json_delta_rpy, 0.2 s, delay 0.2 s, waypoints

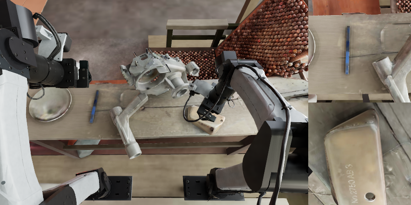R 276 -193 98, 3 11 -99, 85 -52 -3, 98. L 273 244 305, 47 1 -88, 2 -100 0, 98. Camera -7 6 696, 46 1 -89, 0 -100 -1

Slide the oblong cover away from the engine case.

{"right": {"position": {"x": -6.7, "y": 0.0, "z": 1.8}, "rotation": {"roll": -1.4, "pitch": -0.2, "yaw": 0.3}}, "left": {"position": {"x": 0.0, "y": 0.0, "z": 0.1}}}
